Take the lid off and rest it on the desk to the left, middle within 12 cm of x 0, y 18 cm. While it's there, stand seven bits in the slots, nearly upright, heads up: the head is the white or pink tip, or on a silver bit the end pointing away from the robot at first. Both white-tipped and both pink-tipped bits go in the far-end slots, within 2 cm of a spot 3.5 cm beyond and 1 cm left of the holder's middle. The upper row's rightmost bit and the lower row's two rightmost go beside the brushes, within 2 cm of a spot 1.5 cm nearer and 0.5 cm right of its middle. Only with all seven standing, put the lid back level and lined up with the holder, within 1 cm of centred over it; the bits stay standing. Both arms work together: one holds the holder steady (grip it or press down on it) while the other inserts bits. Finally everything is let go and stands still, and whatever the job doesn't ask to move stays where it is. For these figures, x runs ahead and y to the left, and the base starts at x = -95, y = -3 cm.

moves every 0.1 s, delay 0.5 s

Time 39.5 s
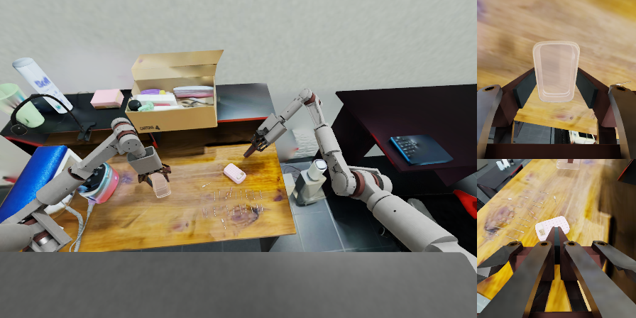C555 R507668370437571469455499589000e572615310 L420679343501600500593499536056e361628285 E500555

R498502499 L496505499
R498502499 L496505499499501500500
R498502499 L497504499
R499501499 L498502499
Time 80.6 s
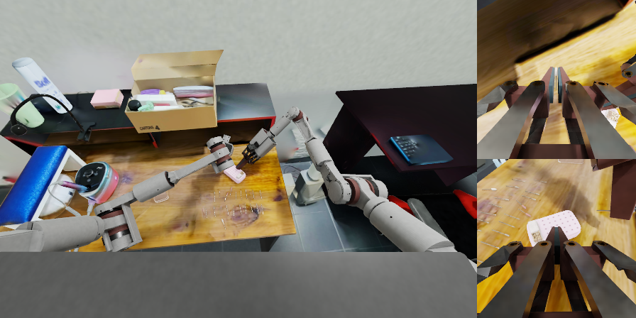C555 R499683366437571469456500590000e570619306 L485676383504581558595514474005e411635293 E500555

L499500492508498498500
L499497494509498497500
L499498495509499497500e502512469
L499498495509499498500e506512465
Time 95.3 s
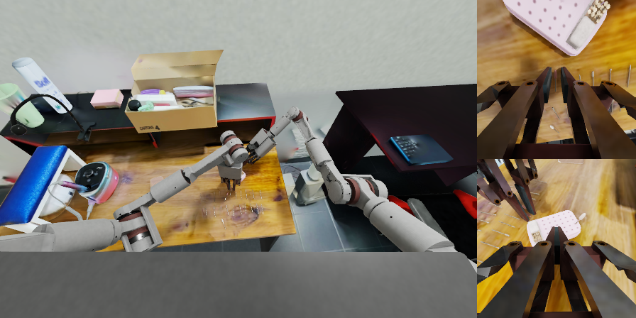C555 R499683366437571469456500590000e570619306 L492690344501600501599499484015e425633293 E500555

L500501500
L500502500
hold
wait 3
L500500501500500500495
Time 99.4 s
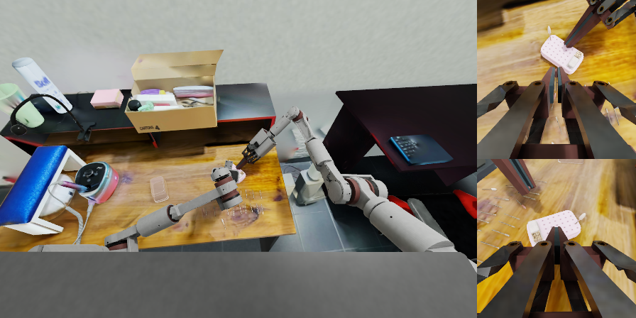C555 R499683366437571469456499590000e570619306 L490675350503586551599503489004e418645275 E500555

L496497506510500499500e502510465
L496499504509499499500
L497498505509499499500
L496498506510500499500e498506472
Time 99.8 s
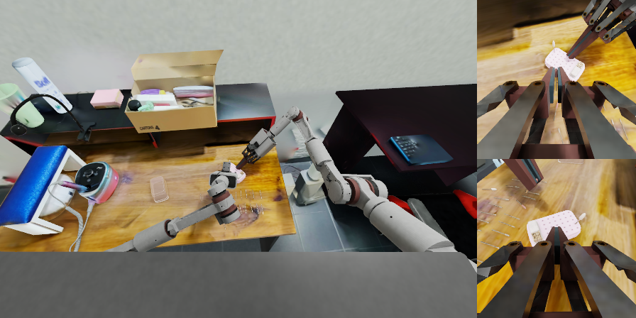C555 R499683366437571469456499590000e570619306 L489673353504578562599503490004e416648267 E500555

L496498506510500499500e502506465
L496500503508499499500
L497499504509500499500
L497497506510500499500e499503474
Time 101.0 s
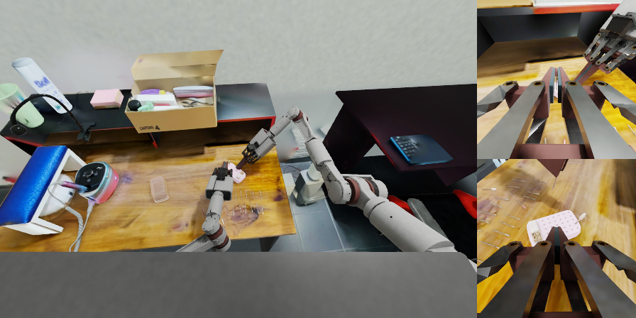C555 R499683366437571469456499590000e570619306 L486668361506541591600501493004e411654239 E500555

L497497507510500499500e498500496
L496500509508500500500
L499502509505500500500
L499501509504500500500
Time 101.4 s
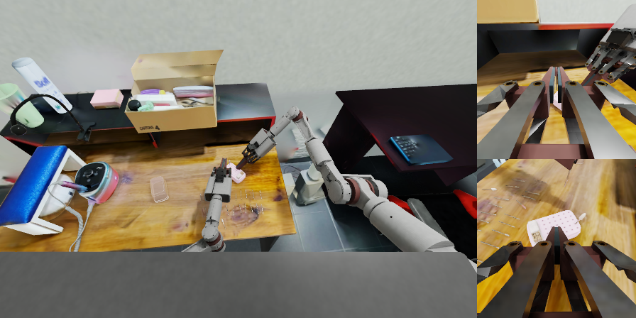C555 R499683366437571469456499590000e570619306 L485666364507527596600500493004e409654236 E500555

L500500506e504500499
L501503503e507500494
L501505501
L503506500
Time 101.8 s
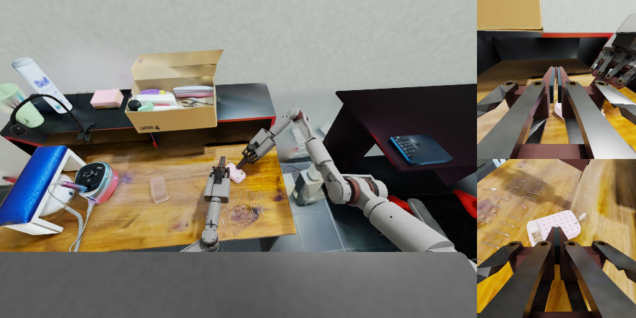C555 R499683366437571469456499590000e570619306 L484667367507514599600499493004e407654236 E500555

L503505500
L502504500
L502504500
L502504500
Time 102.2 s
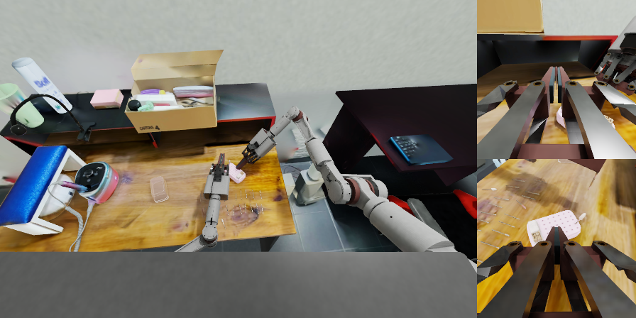C555 R499683366437571469456499590000e570619306 L483667370507512599600500493004e408654237 E500555

L502503500
L502503500
L502504500
L502504500
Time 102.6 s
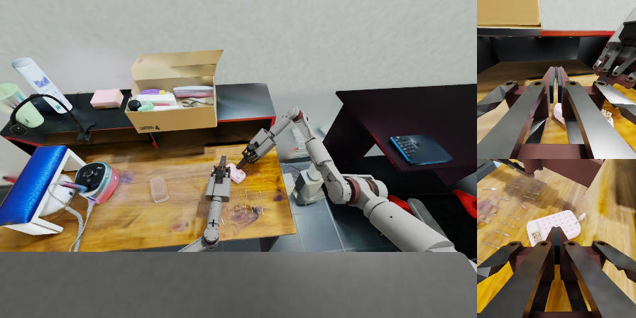C555 R499683366437571469456499590000e570619306 L484670369507512599600500493004e409654237 E500555

L502503500e505499498
L503503500e505499498
L503504500
L501503500
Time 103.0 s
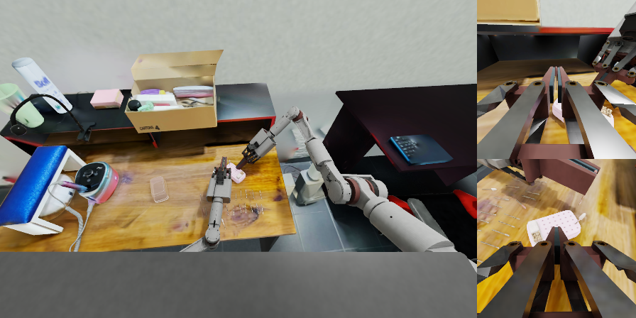C555 R499683366437571469456499590000e570619306 L485672369507512599600500493004e410654238 E500555

L501501500
hold
hold
hold
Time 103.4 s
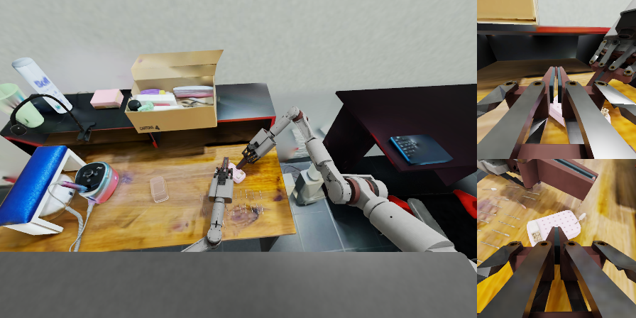C555 R499683366437571469456499590000e570619306 L487673370507512599600500493004e411654238 E500555

L500502500
L501503500
L502503500
L502503500
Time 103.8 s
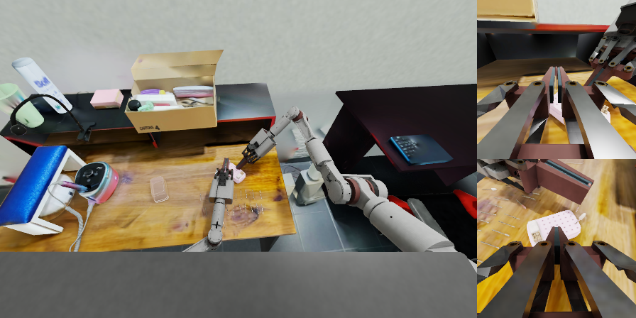C555 R499683366437571469456499590000e570619306 L487673369507512599600500493004e411654238 E500555

L501503500
L501504500
L500503500
L500500500
hold
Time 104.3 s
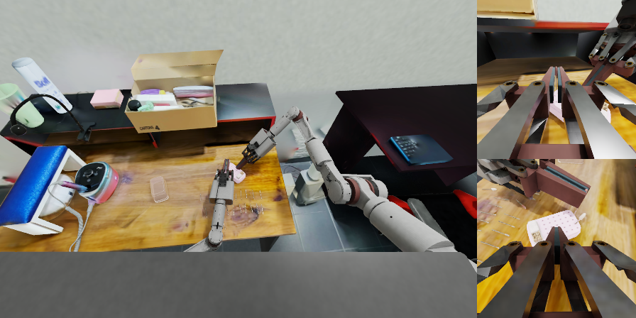C555 R499683366437571469456499590000e570619306 L487675369507512599600500493004e411654238 E500555

hold
hold
L501500500
L502500501
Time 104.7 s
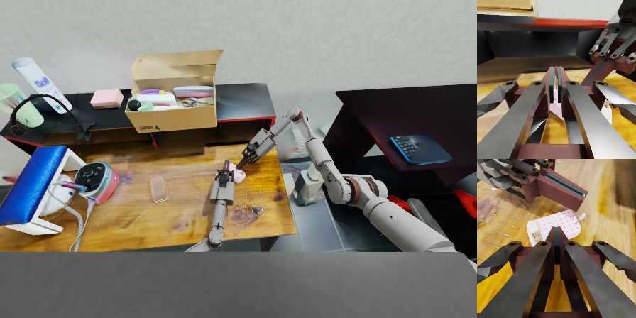C555 R499683366437571469456499590000e570619306 L487676369507512599600500493004e411654239 E500555

L502500501
L502501500
hold
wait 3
L500501500
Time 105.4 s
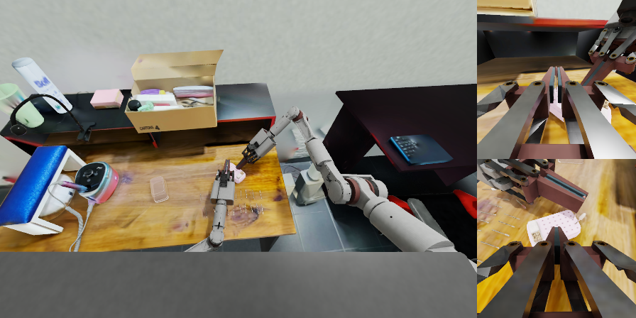C555 R499683366437571469456499590000e570619306 L488676369507512599600500493004e412654239 E500555

L500502501
L500503500
L500503500
L500503500
L500503500
hold
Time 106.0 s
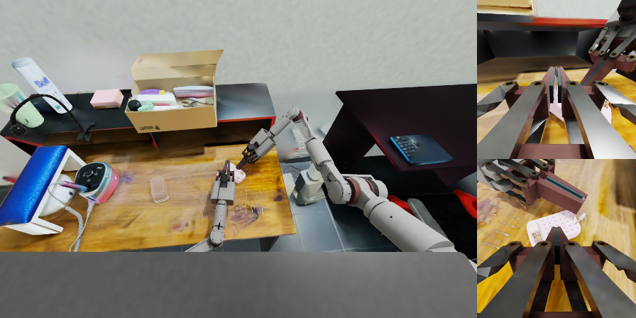C555 R499683366437571469456499590000e570619306 L488677369507513599600500493004e412654239 E500555

hold
hold
hold
L500501500
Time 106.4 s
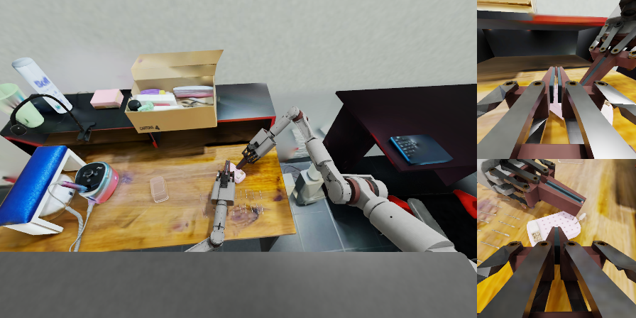C555 R499683366437571469456499590000e570619306 L488678369507513599600500493004e412654239 E500555

L500503500
L500504500
L500502500
hold
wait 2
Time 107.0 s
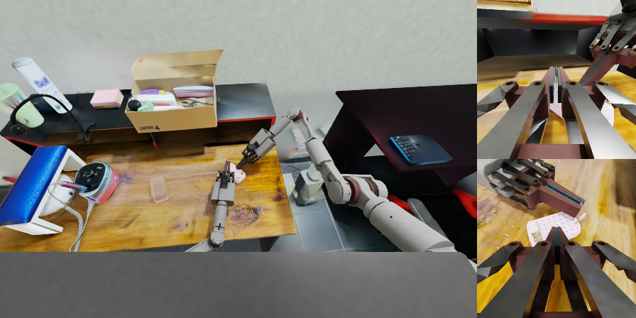C555 R499683366437571469456499590000e570619306 L488679369507513599600500493004e412654240 E500555

L499496496499500500507
L499491492498500500507
L499489490498500500505
L499491489
L500491490498500500500
L500494493
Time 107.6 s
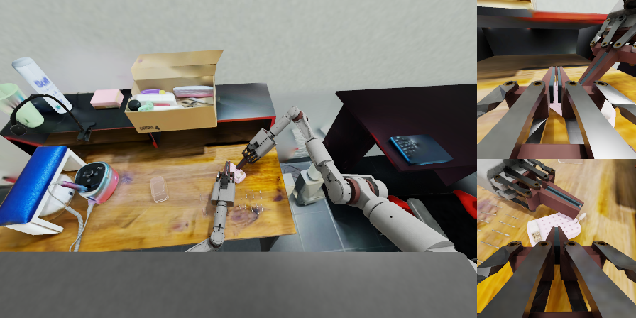C555 R499683366437571469456499590000e570619306 L488678370507513599600500493005e412654239 E500555

L500496492491500502500
L500496490484501504500
L500496488483501502500
L500498488483500502500
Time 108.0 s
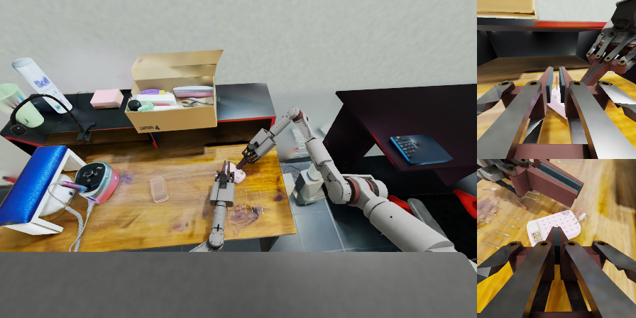C555 R499683366437571469456499590000e570619306 L487674366506515599600500493010e413654234 E500555

L501500488483500503500
L502500488483501503500e513498512
L502501488483502502500e508500521
L503500490484502502500
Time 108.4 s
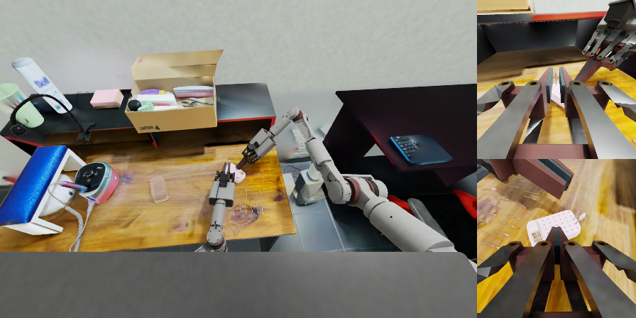C555 R499683366437571469456499590000e570619306 L488673362507531595600504491010e417653227 E500555

L502502489484501503500
L501501490484502503500e511497530
L501502490483502502500e505498539
L500500492484502503500
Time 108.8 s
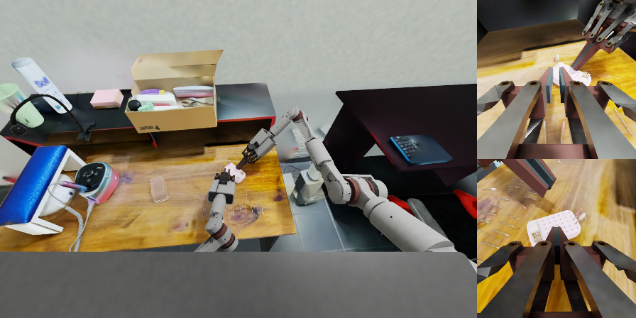C555 R499683366437571469456499590000e570619306 L488675355506558581599507488010e427652228 E500555

L501500492484503502500
L502501491484503502500e508492537
L501501490483502502500e503492543
L499500493485503503500
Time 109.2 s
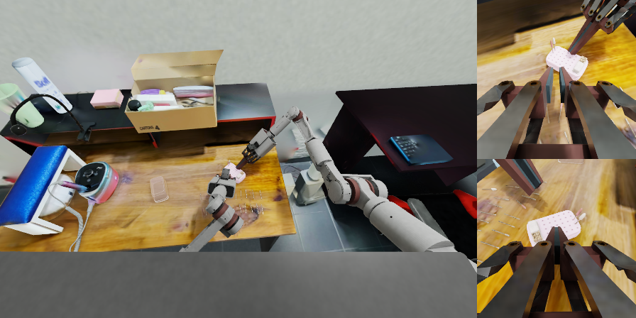C555 R499683366437571469456499590000e570619306 L488677350504578563598508483010e434650238 E500555

L500502492485503502500
L501503493485502501500e502489533
L501502496490501501500e491493532
L499501499492502501500
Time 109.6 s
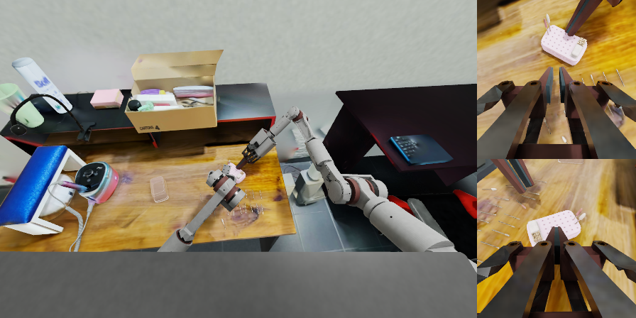C555 R499683366437571469456499590000e570619306 L488678344503591541597507477010e439647252 E500555

L499503496490502501500
L500504496490501501500e495491525
L501502498494501501500e486495525
L498502502498501501500
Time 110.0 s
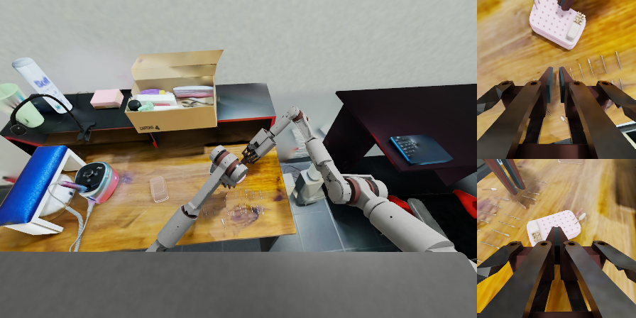C555 R499683366437571469456499590000e570619306 L488678342503598522596503473010e441643264 E500555

L499504500
L500505499498500500500e485499513
L500505499e480498518
L497504502
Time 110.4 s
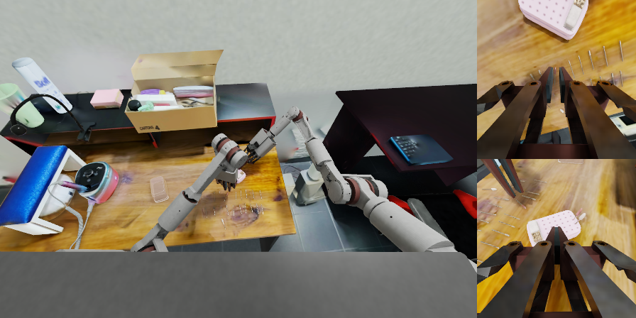C555 R499683366437571469456499590000e570619306 L488681339502600508596501470010e439640272 E500555

L499504501499500501500
L500504499498500500500e487496514
L500504499498501500500e482496517
L496504502
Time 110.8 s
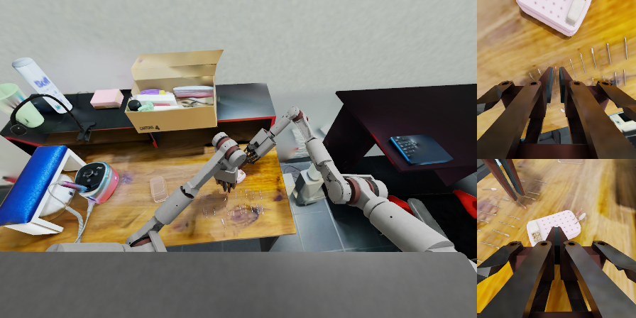C555 R499683366437571469455499590000e570619306 L488683339501600505595500470010e434640277 E500555

L498503501499500501500
L500504500
L500504500498500500500e488496512
L500504499e486495514
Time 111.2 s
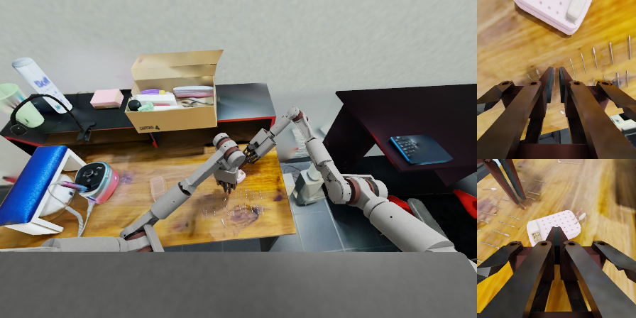C555 R499683366437571469455499590000e570619306 L488685339501600503595500470010e430639281 E500555

L497502502
hold
hold
hold
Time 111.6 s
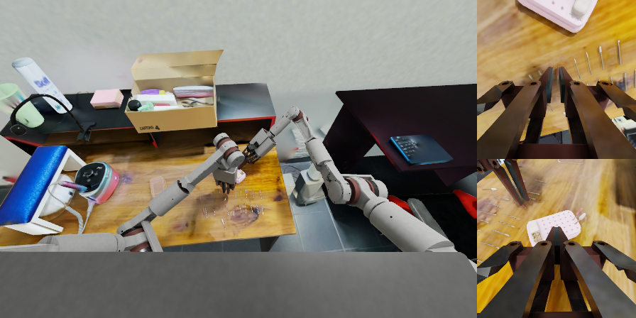C555 R499683366437571469455499590000e570619306 L489686338501600500595499469010e427638284 E500555

hold
L500502500500501500506
L500504499500501500506
L499504498
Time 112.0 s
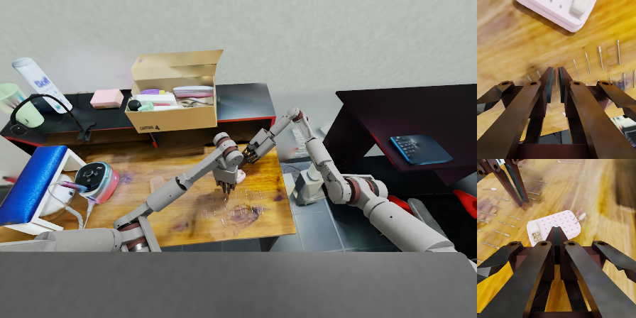C555 R499683366437571469455499590000e570619306 L488687338501600500595499469010e425637287 E500555

L500504498500502500500e492498505
L500504499e492498506
L498502501
L499502500
L500504500
L500505500
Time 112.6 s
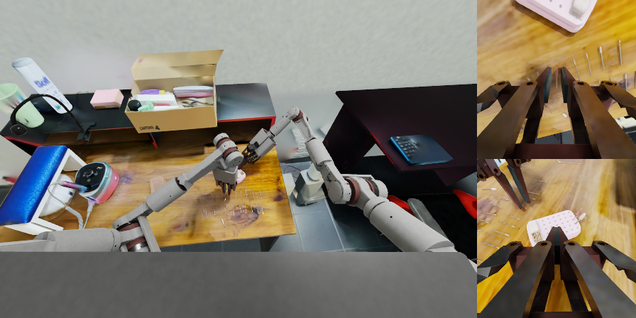C555 R499683366437571469455499590000e570619306 L488689337501600500594499467015e424637287 E500555

L499504500
L499504500
L500503500
Le497498504
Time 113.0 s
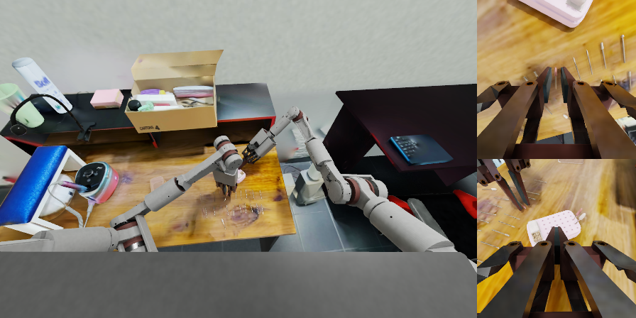C555 R499683366437571469455499590000e570619306 L488690338501600500594499467015e422637288 E500555

Le496498504
hold
hold
hold
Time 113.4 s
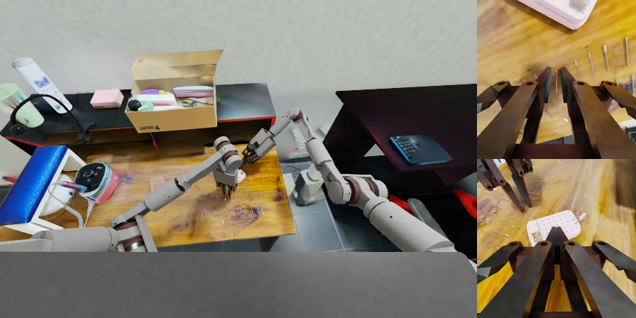C555 R499683366437571469455499590000e570619306 L488691339501600500594499467015e422637288 E500555

L499500498
L499499497
L499499498
hold
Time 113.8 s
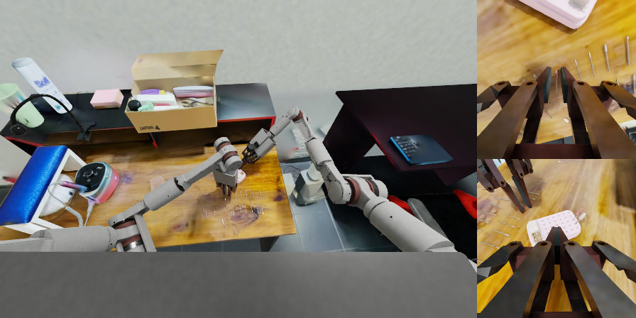C555 R499683366437571469455499590000e570619306 L488691338501600501594499467015e421637288 E500555

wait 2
L500500500500501500495
L500500500500501500495
L500500500500500500493
L500500500500500500495
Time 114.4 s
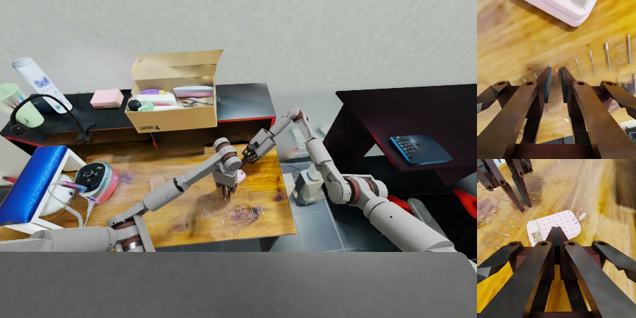C555 R499683366437571469455499590000e570619306 L488691338501600501594499467015e421637288 E500555

hold
hold
hold
hold
L500495500
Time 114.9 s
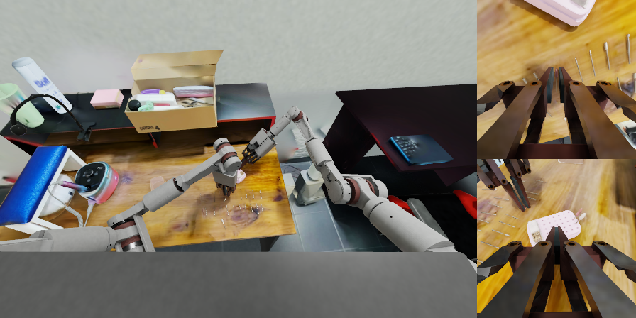C555 R499683366437571469455499590000e570619306 L488691338501600501594499467005e421637288 E500555

L500490500
L501487501
L501486500
L501491500
L501497501
hold
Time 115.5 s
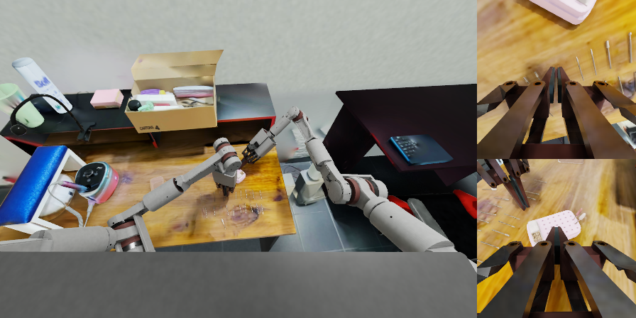C555 R499683366437571469455499590000e570619306 L487690337500600500594500466004e421637288 E500555

hold
hold
hold
L500496500504499500500
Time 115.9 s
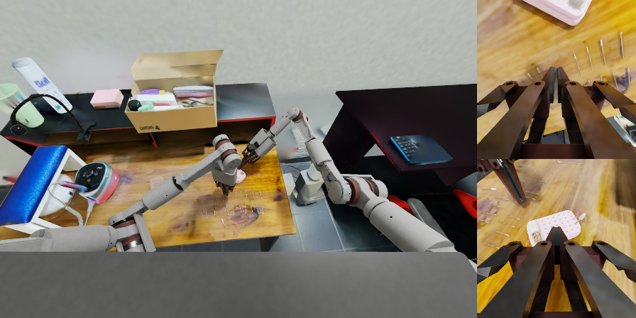C555 R499683366437571469455499590000e570619306 L487687337500600500594500466004e421636289 E500555

L500493500508498499500
L500492499509499499500
L499492499509499499500
L500492500510498499500
L500493500510498499500e501510483
L500493501509499499500e503511481
